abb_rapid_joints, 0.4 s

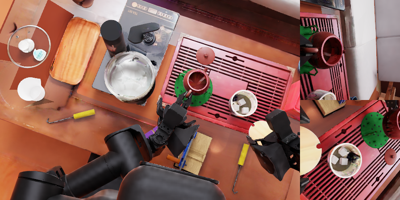R joints -59 -88 106 -126 -62 24 -3, 302 -288 159, 35 35 -87, 71 -71 0, 85. L joints 13 19 -47 -114 17 27 32, 360 -40 153, 83 -32 -45, -37 -93 -2, 8. Camera 156 37 1252, 15 3 -99, 21 -98 0
T_ROB_R: MoveAbsJ [-59.4,-87.5,106.0,-125.6,-62.1,24.4,-2.9], vmax, fine, tool0;
T_ROB_R: g_MoveTo 85.2;
T_ROB_L: MoveAbsJ [13.1,18.5,-46.6,-114.3,16.7,27.0,31.5], vmax, fine, tool0;
T_ROB_L: g_MoveTo 8.5;

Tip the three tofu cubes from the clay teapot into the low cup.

T_ROB_R: g_MoveTo 72.4;
T_ROB_L: MoveAbsJ [11.4,19.3,-48.8,-110.4,18.2,22.6,32.3], vmax, fine, tool0;
T_ROB_L: g_MoveTo 0.0;
